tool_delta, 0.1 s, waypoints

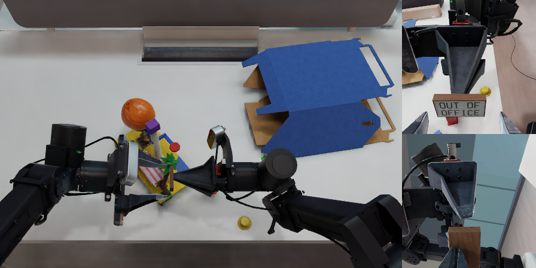R -44 649 312, -99 -11 -5, -12 98 13, 4. L -82 651 306, 95 31 8, 4 13 -99, 61. Camera 867, -1 85 53, 100 1 0

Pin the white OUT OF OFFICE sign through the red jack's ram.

R500500500500500500496 L500497502501499500501
